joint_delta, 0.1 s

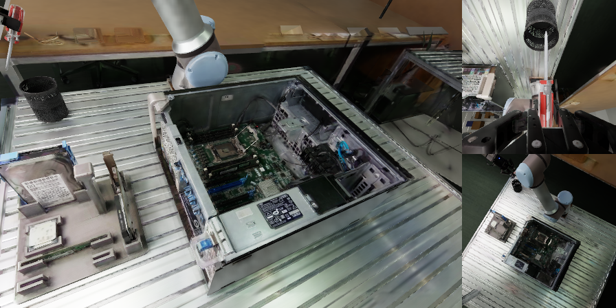R joints -10 -61 72 -44 -100 173, 18 -432 253, -4 84 -54, -100 -5 0, 26. Camera 721 -275 515, -55 39 -73, 43 89 16

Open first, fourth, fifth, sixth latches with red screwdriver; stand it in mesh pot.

R505546483546494512474
